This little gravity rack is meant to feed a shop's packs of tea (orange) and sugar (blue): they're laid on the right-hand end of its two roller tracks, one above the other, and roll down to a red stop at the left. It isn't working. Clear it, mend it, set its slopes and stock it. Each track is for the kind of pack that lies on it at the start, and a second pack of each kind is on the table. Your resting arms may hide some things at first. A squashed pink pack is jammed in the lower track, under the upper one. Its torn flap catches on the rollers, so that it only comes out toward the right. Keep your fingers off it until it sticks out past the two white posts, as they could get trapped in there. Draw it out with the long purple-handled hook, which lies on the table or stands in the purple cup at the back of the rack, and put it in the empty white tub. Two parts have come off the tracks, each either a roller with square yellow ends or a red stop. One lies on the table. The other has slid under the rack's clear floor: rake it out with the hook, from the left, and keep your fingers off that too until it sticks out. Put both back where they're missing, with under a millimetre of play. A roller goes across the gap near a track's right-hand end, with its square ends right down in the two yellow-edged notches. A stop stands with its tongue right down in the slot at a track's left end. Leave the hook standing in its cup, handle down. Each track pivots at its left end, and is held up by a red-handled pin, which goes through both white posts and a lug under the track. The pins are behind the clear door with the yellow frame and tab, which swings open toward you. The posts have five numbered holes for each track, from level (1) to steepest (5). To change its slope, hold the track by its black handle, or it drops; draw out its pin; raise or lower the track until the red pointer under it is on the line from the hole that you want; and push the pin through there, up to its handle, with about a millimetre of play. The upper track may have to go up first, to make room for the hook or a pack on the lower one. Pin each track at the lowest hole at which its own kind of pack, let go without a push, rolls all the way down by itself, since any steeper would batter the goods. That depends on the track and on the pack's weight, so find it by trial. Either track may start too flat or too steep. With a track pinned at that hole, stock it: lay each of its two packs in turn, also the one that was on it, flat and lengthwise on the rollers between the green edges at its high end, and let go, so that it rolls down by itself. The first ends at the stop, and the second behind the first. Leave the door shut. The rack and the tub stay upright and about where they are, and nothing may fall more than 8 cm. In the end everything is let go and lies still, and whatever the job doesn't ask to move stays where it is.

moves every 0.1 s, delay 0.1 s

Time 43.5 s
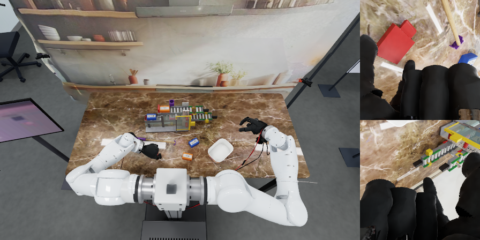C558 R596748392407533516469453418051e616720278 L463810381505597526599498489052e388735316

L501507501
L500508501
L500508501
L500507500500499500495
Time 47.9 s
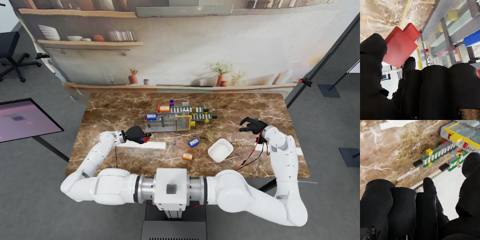C558 R596748392407533516469453418051e616720278 L448784397558581492563462568039e385734308

L488486520491487488500e497495505
L488487522491488488500e497494508
L487489523491489489500
L489488526491489488500
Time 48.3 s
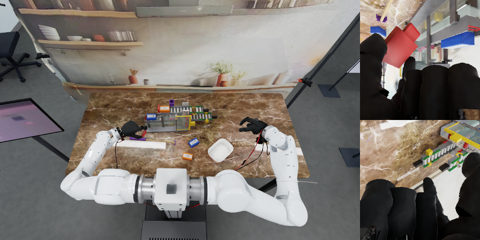C558 R596748392407533516469453418051e616720278 L443780406572569492543465583039e385734310

L491489526491489488500
L492489529491489488500
L493491531491489488500e505502515
L495493532491489488500e507502517
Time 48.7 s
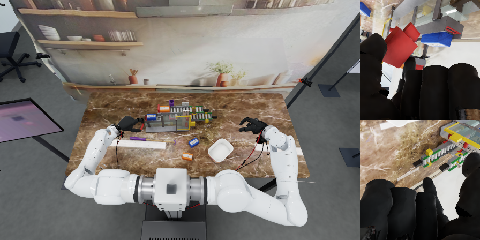C558 R596748392407533516469453418051e616720278 L440777417584555494523474594039e388736315

L497496531491489488500
L500498533491490487500
L501499532491491487500
L501497522495494492500
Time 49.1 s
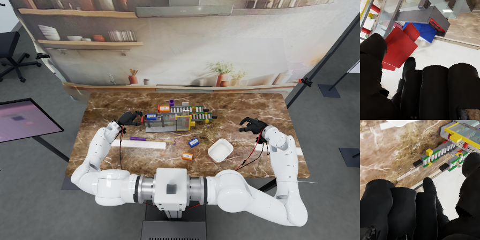C558 R596748392407533516469453418051e616720278 L439777429592540499506487599039e393738321

L503498518496495494500
L504500520494494492500
L505500519495495492500
L503499515497496494500
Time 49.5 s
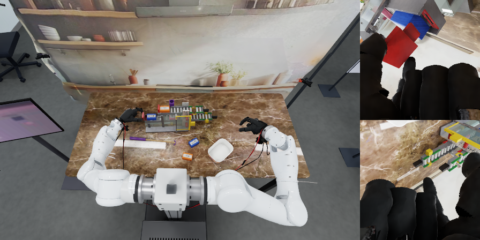C558 R596748392407533516469453418051e616720278 L441778435595532502499495600039e397740325

L502501511498497496500
L502503507499498497500
L502504506
L502503505500498498500
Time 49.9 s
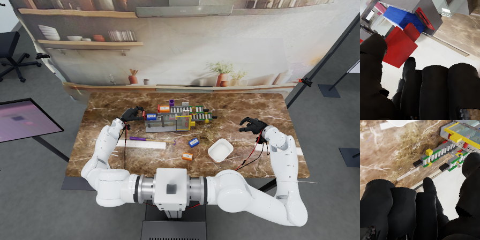C558 R596748392407533516469453418051e616720278 L441781438596529504497498600038e400741328

L502503505499498498500
L502503505
L501501505
L501498504
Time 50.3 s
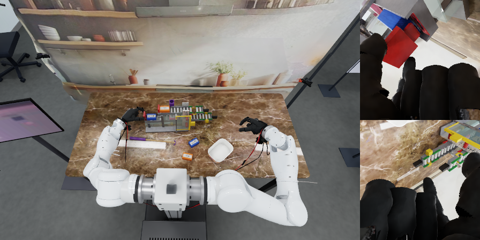C558 R596748392407533516469453418051e616720278 L442783439596529505495499600038e402742329

L501497502
L501496502
L501496502
L501496502
L501496502
L501496502
L501497502
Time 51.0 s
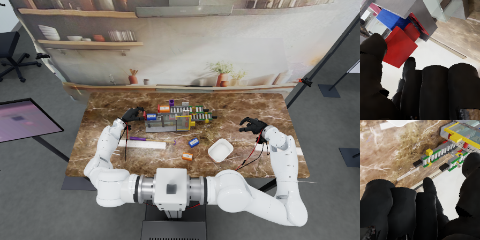C558 R596748392407533516469453418051e616720278 L442783439596528505495499600038e402742330

L501498501
hold
hold
hold
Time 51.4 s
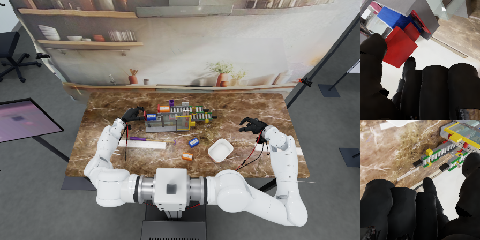C558 R596748392407533516469453418051e616720278 L442783439596528505495499600038e402742330

hold
L500504500498497499500
L501508501497495498500
L502509499498498499500
L502508499
L500508500
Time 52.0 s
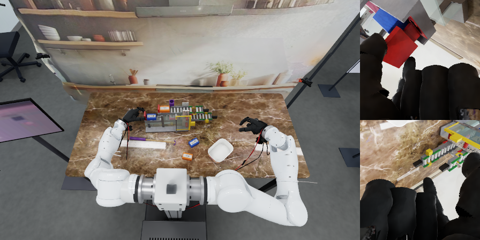C558 R596748392407533516469453418051e616720278 L442786439596527508491502600038e403743329

L500508500
L500508500
L500508500
L500504500
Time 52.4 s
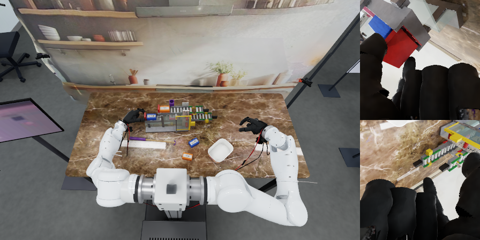C558 R596748392407533516469453418051e616720278 L442789439596526508491502600038e405743330

hold
hold
hold
L500501500500500500521
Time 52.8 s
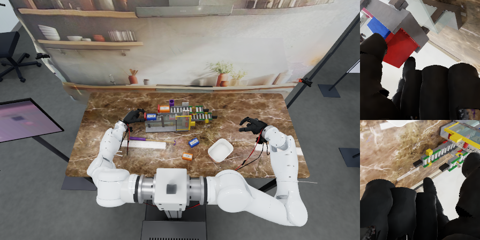C558 R596748392407533516469453418051e616720278 L442789439596526508491502600038e405744331

L500501500500500500521
L500501500500500500510
hold
hold
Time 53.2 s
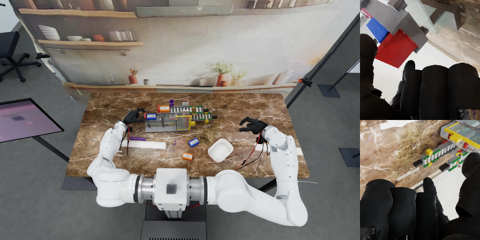C558 R596748392407533516469453418051e616720278 L442789439596526508491502600053e405743331

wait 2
L492497499
L485495498
L481495499
L488497500
L490497500
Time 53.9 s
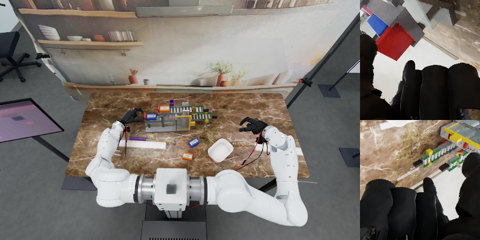C558 R596748392407533516469453418051e616720278 L437788439596526508491502600053e404742331

L490497499
L489497499
L490497499
L491497500
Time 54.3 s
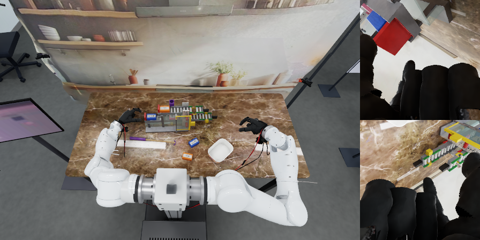C558 R596748392407533516469453418051e616720278 L434787438596526508491502600053e403742331

L490498500
L491498500
L494498500
L497498500
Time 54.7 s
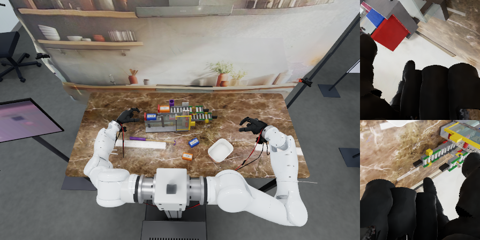C558 R596748392407533516469453418051e616720278 L432786438596526508491502600053e402741331

L498499500
hold
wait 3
R488508505503499498500 L500489499499495501500
R477516510505499496500 L502479497498491502500
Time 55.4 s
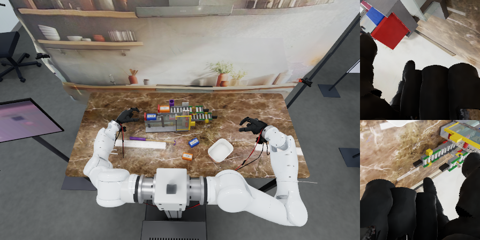C558 R595749393408535517468455417051e616720279 L431785439595527512487503599053e400741328

R469520510504498496500 L506473493499491502500
R477514507503498498500 L507483493499495501500
R477513508503498497500 L507482493499495500500
R474516511505499496500 L504477493497492501500
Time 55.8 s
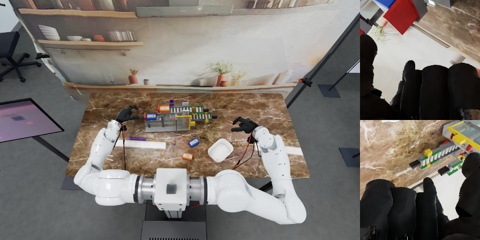C558 R586756398410539518467461414051e616721281 L432776438593529522475505597053e393740318

R469519511505498496500 L505471491497491501500
R478514507503498498500 L505480493498495500500
R477513507503498498494 L506481489497496499500
R474516511504498496494 L502477486494493499500
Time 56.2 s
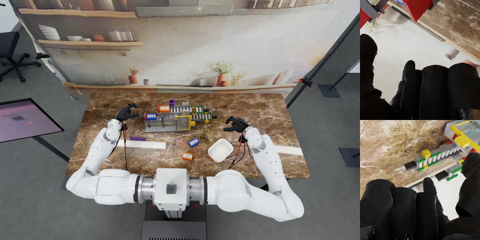C558 R577762402412543519466469411048e615724285 L433768435590531531464510593053e387736311

R468519511504498496500 L503470484494494499500
R477513509504499498500 L504479488496496499500
R476512508504498498500 L500484484495499499496
R474516511504499497500 L496484478492500497500
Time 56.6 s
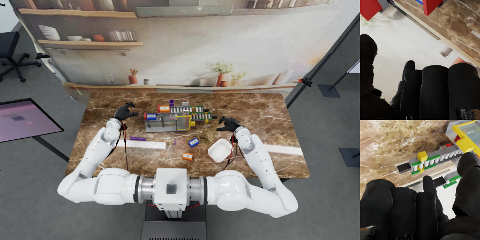C558 R567769407414547520466476409045e612729289 L433759429588532534459519589053e382730305

R469519512504498497500 L493480476492501498500
R478513509503499498500 L497487482494501499500
R478512509504499498500 L493492481494503500500
R475516512505499496500 L489494475492506499500
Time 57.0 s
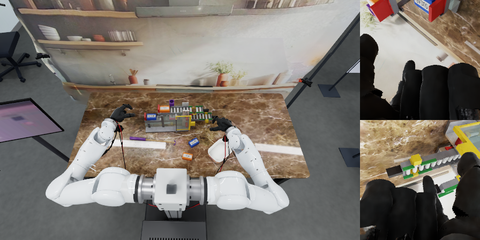C558 R558775411416550521467483407045e608736294 L430752421590533529461529587052e376721299

R469520512504498497500 L485493473492507501500e489472483
R478513508503499498500 L490497480494504501500e495486487
R478513508503499498500 L488499481495505501500
R475516512505499496500 L484499476495508502500
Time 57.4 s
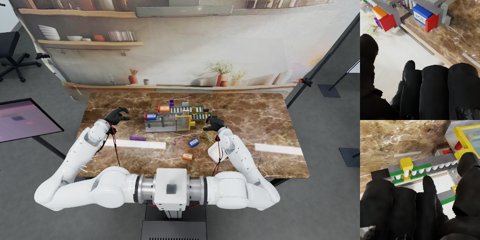C558 R549781416418553523467490406045e602742299 L425750412592535518469537588052e373713294

R472517511504498497500 L479498478495507503500
R478513508503499498500 L484500483496504502500
R489506505 L486500487498504503500
R496502501 L487500487498504503500
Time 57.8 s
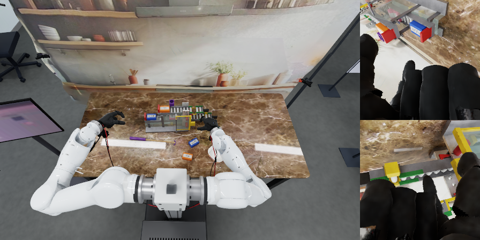C558 R540787419420555524468495405045e597746303 L418749404591540507476540588052e373712289

L487500489498503503500
L490500491499503502500
L492500493499502502500
L493501494499502502500
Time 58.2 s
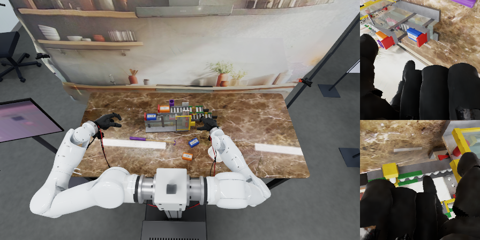C558 R541787420420555524468495405045e596746303 L414749401590543502478541588052e373712287

L494500495
L494501495499501501500
L494501495499502501500
L495500496
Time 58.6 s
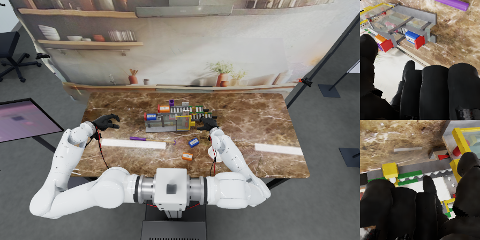C558 R540787420420555524468495405045e596746303 L412749399589545499480542589052e373712287

L497500498
hold
hold
hold
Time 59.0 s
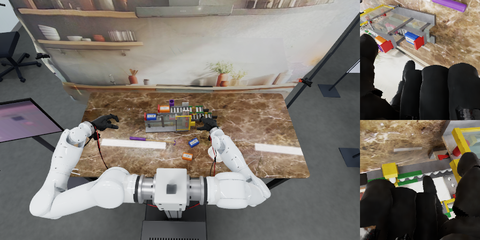C558 R540787420420555524468495405045e596747303 L411749398589545499480542589052e374712286

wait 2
R489500500
R478500499
R471499497500498501500
R471499496
R483500482501498501500
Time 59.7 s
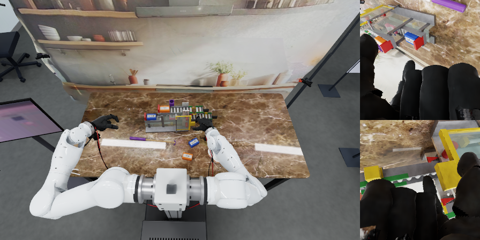C558 R531787419420555524469496405045e594748303 L411749398589545499480542589052e374712286

R493500468502497502500
R501503469
R498502469501497501500
R495501467502497502500
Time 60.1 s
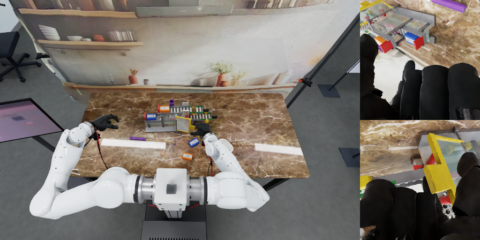C558 R528787408418553523472498404045e595748296 L411749398589545499480542589052e374712286

R494502470502498502500
R489503471502497502500
R485502470502497502500
R485502473501497501500
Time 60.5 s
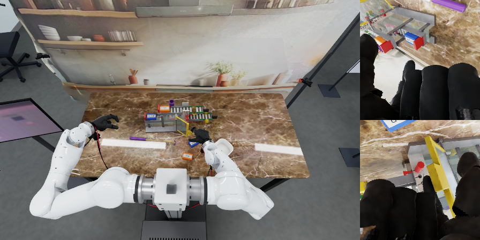C558 R523787396416549522476501403045e597746289 L411749398589545499480542589052e374712286

R480503475501497501500
R475502476502497502500
R476502479501497503500
R474502483501497502500
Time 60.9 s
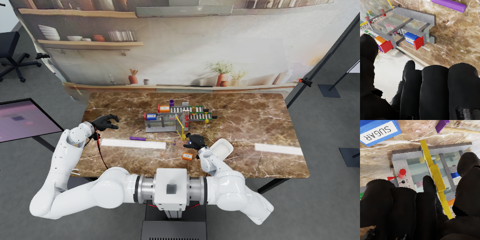C558 R515787388414547520479504402045e595747285 L411749398589545499480542589052e374712286

R469502486502497502500
R471501488501498503500
R471502494501498502500
R467502498502497502500
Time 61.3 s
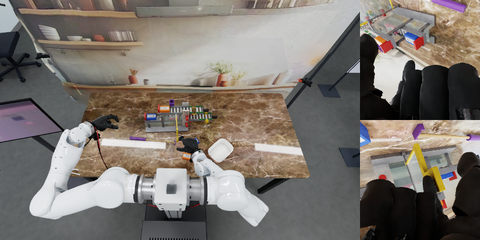C558 R504788384412545519482506402045e590750284 L411749398589545499480542589052e374712286

R471501499501497502500
R471501504502498502500
R468501509502498502500
R472501509502497502500
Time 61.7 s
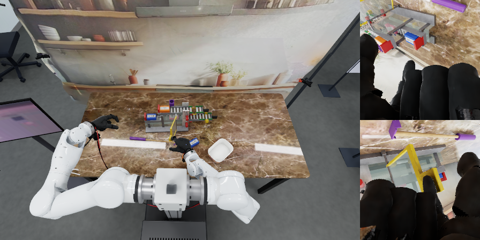C558 R490788386410541517485509401045e581756288 L411749398589545499480542589052e374712286

R475501513502497502500
R476502517502498502500
R479501517
R487501511501499501500
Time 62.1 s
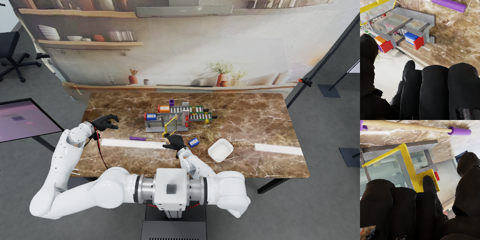C558 R481788392409539516488511401045e574759294 L411749398589545499480542589052e374712286

R490500509
R491501510501498501500
R492500510
R496501508
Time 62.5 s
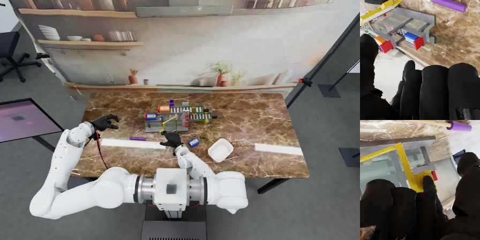C558 R477788396408537514490512401045e570760298 L411749398589545499480542589052e374712286

R496501506
R496501506500499501500
R496500506
R496500506
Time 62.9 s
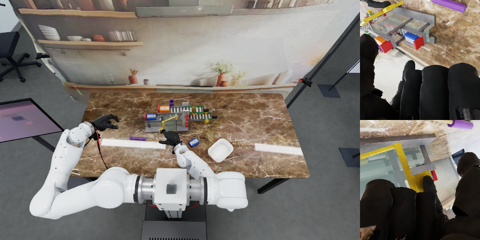C558 R475789399408537514490513401045e568760301 L411749398589545499480542589052e374712286

R496500507
R498500504501500501500
hold
hold
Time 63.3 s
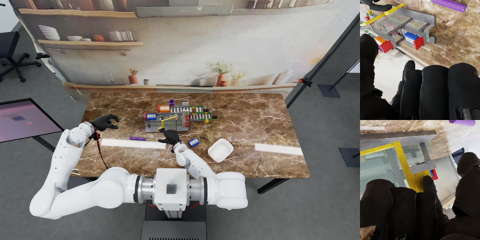C558 R474788400408536514490514401045e567760302 L411749398589545499480542589052e374712286

hold
hold
R506497487 L505503497504504503500
R512494473 L510506495509507506500
R512494471500499499500 L510507495508507505500
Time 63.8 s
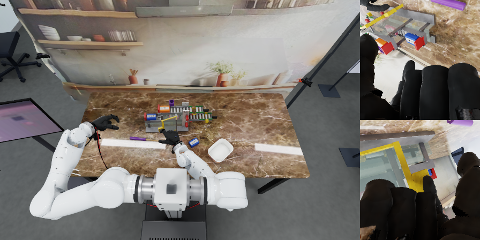C558 R476787397408535514490514401045e569760299 L412749398588548497482537591052e374713286

R514496472501498500500 L510507495507506504500
R519497471503498501500 L510506496508506505500
R522500469504498501500 L512506495508507505500
R514500480 L508504497505504503500
